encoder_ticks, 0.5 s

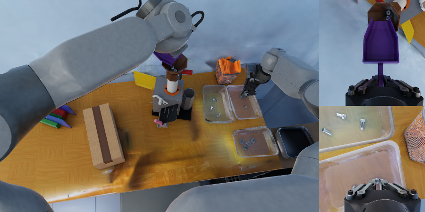R joints 35 49 -119 47 53 -2 -58, 582 -459 13, 2 7 -100, 97 -24 0, 12. L joints 98 82 -83 -86 -21 17 57, 619 -2 483, 69 3 -72, -47 78 -42, 12. Camera 103 34 990, 44 -6 -90, -13 -99 0
2448,2603,692,2580,2653,2023,1391,12,3158,2987,1098,1070,1812,2239,2694,12

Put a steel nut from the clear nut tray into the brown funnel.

2571,2575,676,2668,2633,1979,1347,8,3215,2969,1054,1176,1751,2276,2815,0
